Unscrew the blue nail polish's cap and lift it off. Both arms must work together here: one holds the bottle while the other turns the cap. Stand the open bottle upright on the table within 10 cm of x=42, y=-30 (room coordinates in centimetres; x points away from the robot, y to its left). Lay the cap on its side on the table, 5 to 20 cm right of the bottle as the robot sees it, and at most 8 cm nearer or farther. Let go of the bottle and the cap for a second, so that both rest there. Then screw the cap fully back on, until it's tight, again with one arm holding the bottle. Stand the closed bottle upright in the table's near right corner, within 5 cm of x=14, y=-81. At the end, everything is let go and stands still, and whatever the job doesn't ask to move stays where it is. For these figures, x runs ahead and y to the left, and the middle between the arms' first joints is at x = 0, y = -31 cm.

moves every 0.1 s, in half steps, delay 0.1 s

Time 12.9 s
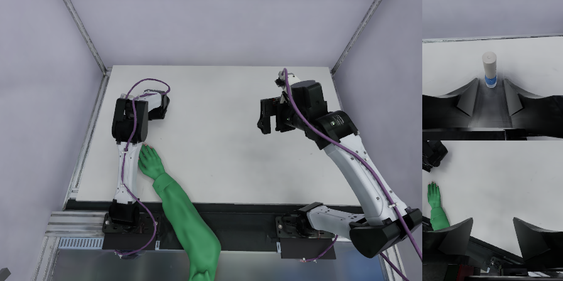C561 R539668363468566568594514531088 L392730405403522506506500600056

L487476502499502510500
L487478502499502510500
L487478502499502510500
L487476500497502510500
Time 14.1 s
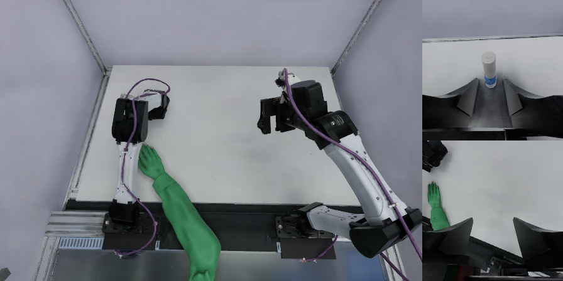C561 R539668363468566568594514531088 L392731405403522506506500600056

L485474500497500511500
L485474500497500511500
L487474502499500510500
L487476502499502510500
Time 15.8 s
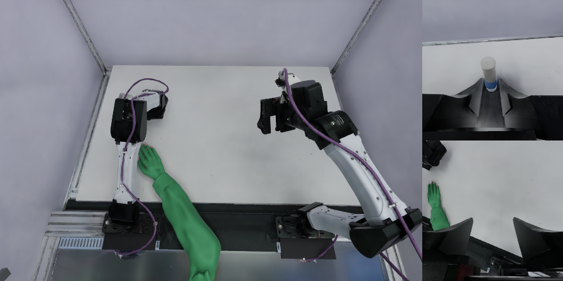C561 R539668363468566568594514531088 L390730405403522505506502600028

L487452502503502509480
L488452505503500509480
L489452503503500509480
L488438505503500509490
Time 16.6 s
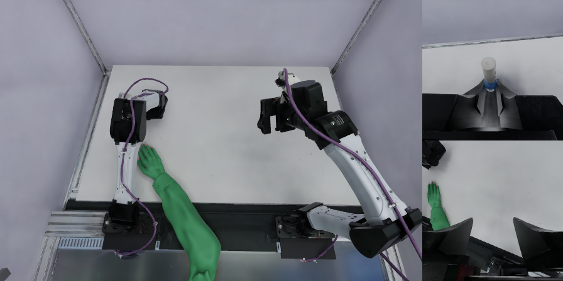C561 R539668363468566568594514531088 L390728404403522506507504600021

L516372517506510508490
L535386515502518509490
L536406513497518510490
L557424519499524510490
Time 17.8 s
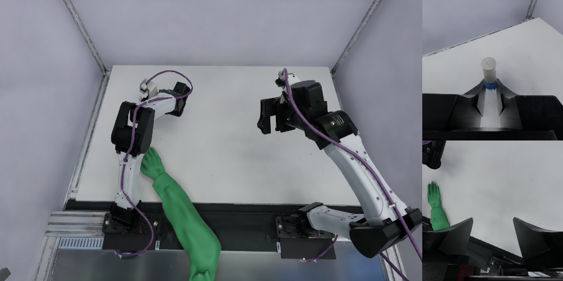C561 R539668363468566568594514531088 L417714412410522539541505591021

L582460518511528505490
L570456517511522503490
L577456515512524502490
L578456513511524499490
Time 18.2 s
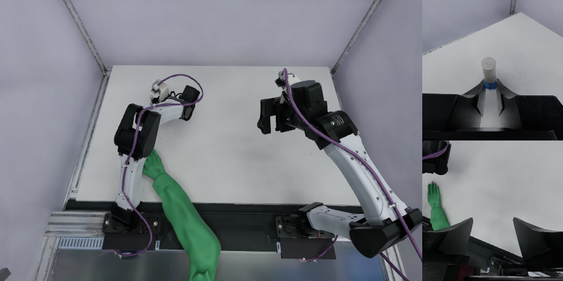C561 R539668363468566568594514531088 L430715414417520552554506584021

L583460508511528499490
L566460509511522499490
R503504503498502499500 L575460506511524497490
R505506506496502499500 L582458506511526497490
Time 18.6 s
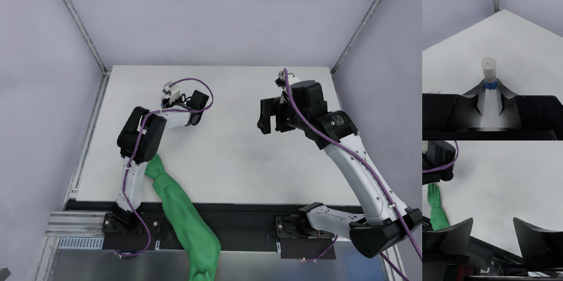C561 R539668363468566568594514531088 L440715414424520561564507577021

R507510506492504498500 L589460502509528497490
R507510506494504498500 L570460502509522497490
R512514510489506497491 L577458500510524495490
R519516514487510496491 L579460494510524495490
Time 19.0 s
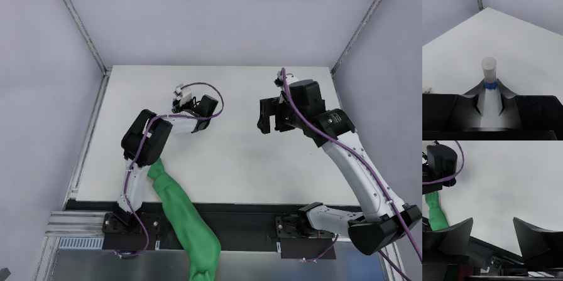C561 R539670364469568567595513530087 L452716413433520571573507568021

R524522518481512494493 L587464489510528495490
R517514513485510495500 L571462492510522495490
R521514515483512495491 L578460490511524493490
R525518516480514496491 L581458489511524493490
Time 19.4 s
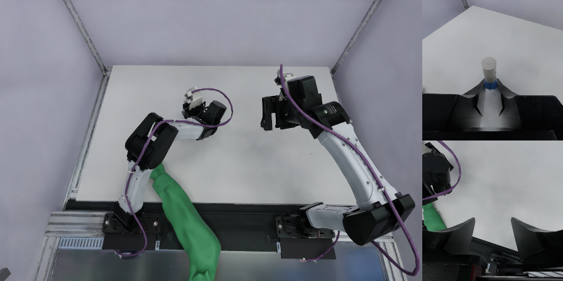C561 R542675367475574562596512524078 L463717411442520579582508557021

R530526524475518494494 L588460485511528493490
R526522516478516496500 L569460487509522492490
R525524514477514493492 L576460483509524492490
R528522512477516493491 L577460479509524492490
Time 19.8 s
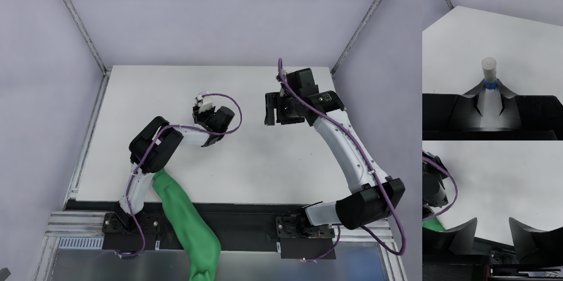C561 R546679371481582555598512516069 L475717408453521586588507546021

R534526521475518493494 L585462473509526492490
R529522515479518494500 L569462479509522492490
R530526511478518491491 L575462474509524492490
R532524512476518491491 L573464472509524492490
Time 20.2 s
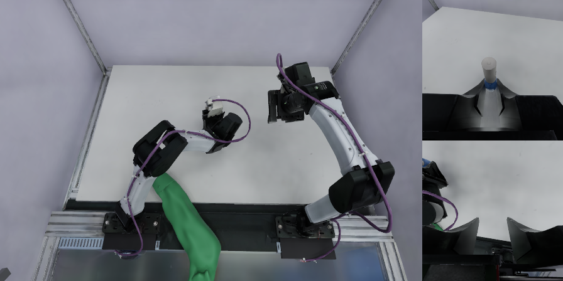C561 R550684375487588546599510509061 L486717403464521591593507535021

R536526519474520488493 L581464466509526492490
R533522514478518489500 L566462474509522492490
R534524506478518489494 L574464468507524490490
R530518503478516489494 L573466466507524492490
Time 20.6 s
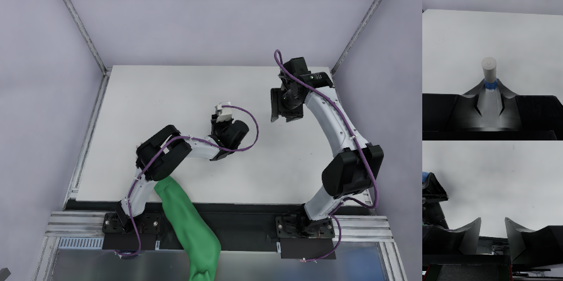C561 R553689379493593537600507501052 L496717398476521595597507523021

R531518509478516489495 L581468460507528492490
R527514506482514490500 L564466469507522492490
R524512497484512491500 L568470460507524492490
R521506492486510492500 L568470456505524491490
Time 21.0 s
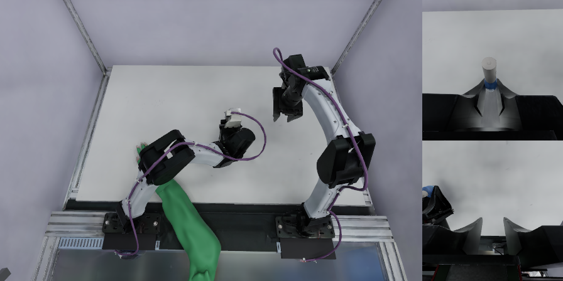C561 R556693381497596529600504496047 L506717392488521597599507511021

R518500495490510493500 L574472447505528491490
R518500497492510493500 L560470460505522491490
R514500494492508493500 L566470455505524491490
R513496491493506494500 L565470457505522489490
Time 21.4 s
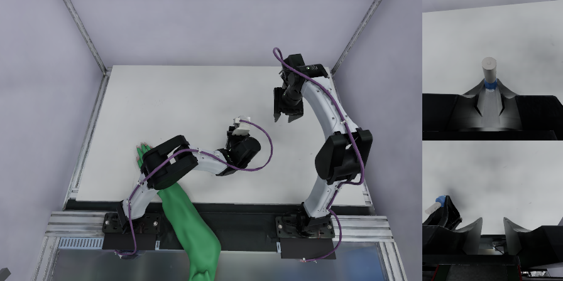C561 R557694382499597525600503493047 L516718383501522598600507497021

R511494493495506494500 L566472455505524489490
R511494493495506494500 L556474460505520491490
R511494493495506494500 L551482463505518491490
R511494493497506495500 L542486471504516493490
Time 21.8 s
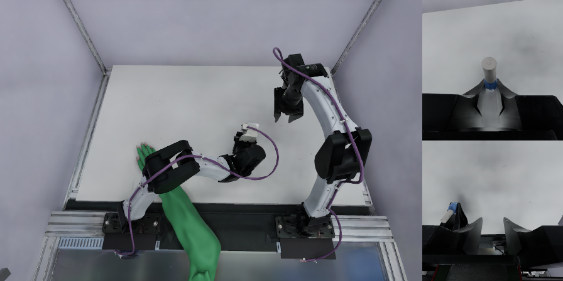C561 R557694382500597525600502493047 L523718377511521597599506488021

R511496493497504497500 L536490477504512493490
R509496492497504497500 L531494480504510493490
R509496492495504496500 L528498483504508495490
R509496492495504496500 L525500485504508495490
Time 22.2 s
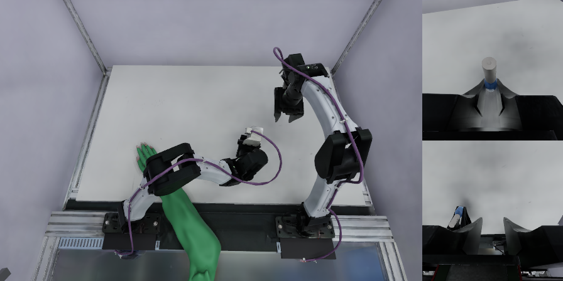C561 R557694382500597525600502492047 L527717374516521597598504483021

R509496492497504497500 L520500489503508497490
R509496492497504495500 L519500493504506495490
R509496492497504495500 L517502493504506495490
R509496492497504497500 L519508491502506494490
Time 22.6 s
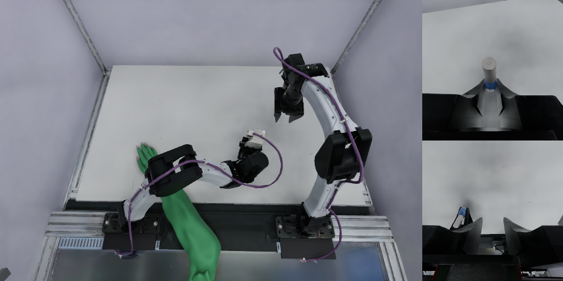C561 R557694382500597525600502492047 L529718372519520596598504480021

R509496492497504497500 L517506493501504496490
R509496492497504497500 L514500494501504496490
R507496492497504495500 L511494497504502495490
R507496492497504495500 L511492497504502495490
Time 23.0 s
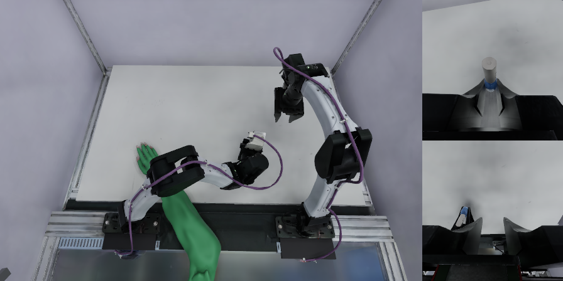C561 R557694382500597525600502492047 L530720372520521596598505479021

R507496492497504497500 L511492497504502495490
R509496492497504497500 L511494497502502494490
R507496492497504497500 L511494497502502494490
R506496493 L509494498
R506496493 L509494498
R506496493 L509494498
R506496493 L509494498
R506496493 L509494498
R506496495 L509494498
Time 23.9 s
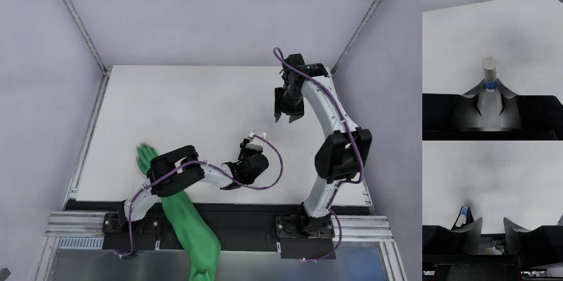C561 R558694381500597524600502492047 L530720372520520596598504478021

R505496497 L507496498
L505498497
L504498499
hold
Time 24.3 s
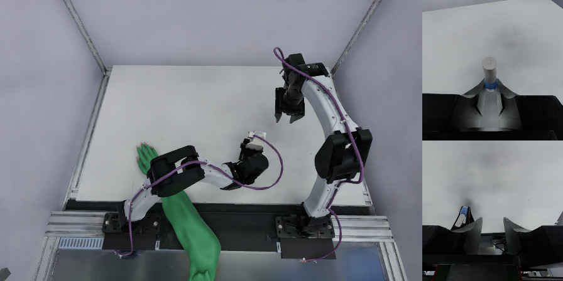C561 R558694381501597523600501491047 L531719372521520596598503478021

hold
L502504499
L502508499
L501520496
L500530494498500499490
L498538493
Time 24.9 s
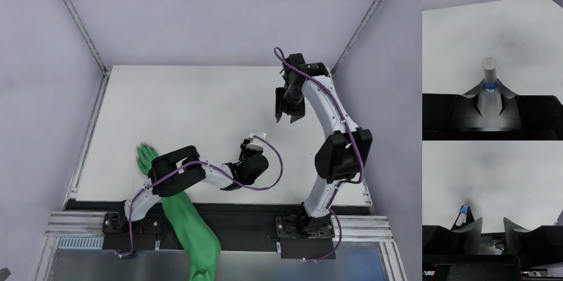C561 R558693381502597523600500490047 L531721371521520596597502478021

L498538493496498499490
L499532496
L501518496
L501514496497498495490
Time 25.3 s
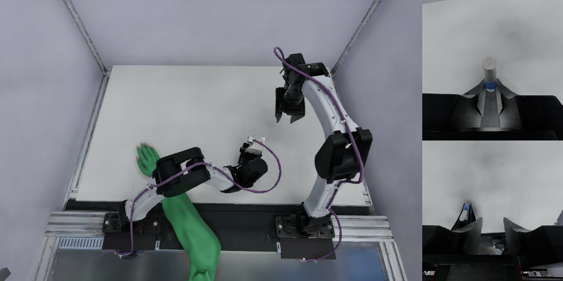C561 R558693381502597523600500490047 L530727370521522595597505478021

L501512498497498495490
L501514498497498495490
L499518498
L501518498
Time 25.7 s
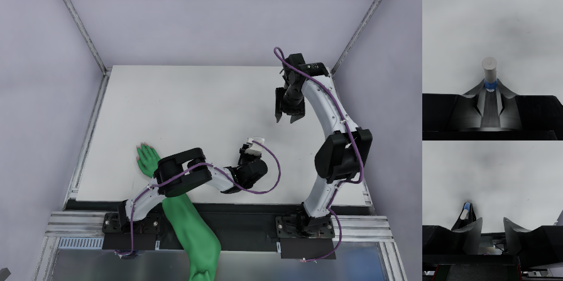C561 R558694381502597523600500490047 L530729370521522595597504478021

L501516498
L501510496
L499510498
L497510497
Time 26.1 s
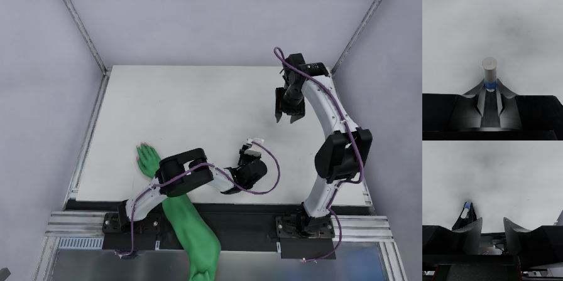C561 R558694381502597523600500490047 L531730370521522595598502478021

L497510497
L497510497
L497510497
L497510497
L497510497
L497510497
L497510497
L497510497
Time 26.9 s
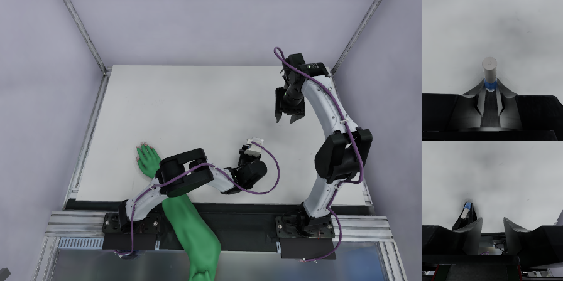C561 R558694381502597523600500490047 L531730370521522595598501478021

L497510497
L497510497
L497506497
L496502499
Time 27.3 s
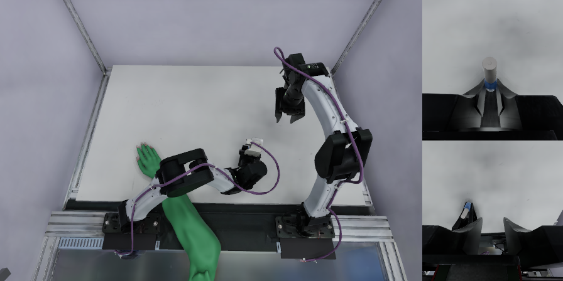C561 R558694381502597523600500490047 L531730370521521596598500479021

L496502499496500505526
L496502499496500505526
L496502499496500505524
hold
hold
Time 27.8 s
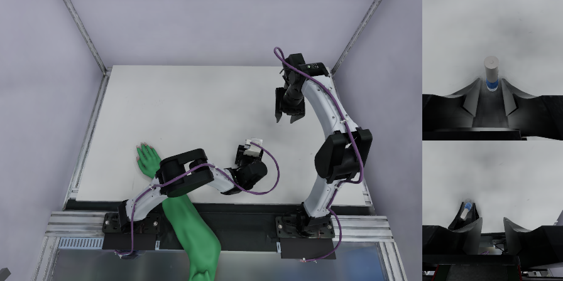C561 R558694381502597523600500490047 L530730370519521596598500480046

L502500499499504504500
L502500499498504506500
R492504498498502499500 L502498499501504504500
R485506493496504501500 L501496498503504503500
R467516486491508502500 L501490498512504502500
R451524477487512502500 L502486499521504500500
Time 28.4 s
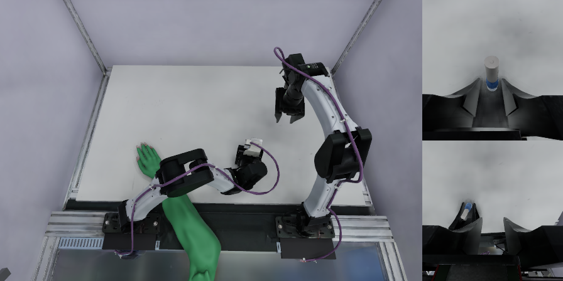C561 R558694381502597522599501488047 L530731370519521596598500480046

R426532467482516505500 L504480499528502498500
R414538460477520506500 L504476499530502497500
R433530465480518504500 L504476501524500497500
R438530465480520504500 L501474502520500498500
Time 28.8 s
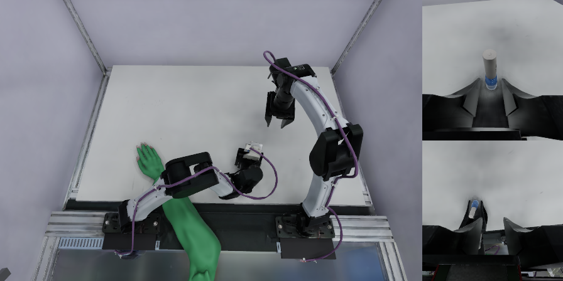C561 R549698378502599515598500482047 L530730369521511597598501479046

R441526466482518505500 L501474504515500498500
R437522466484518506500 L501472502514500496500
R448516472488512507500 L501474504510500495500
R454514472488510507500 L501474504508500494500
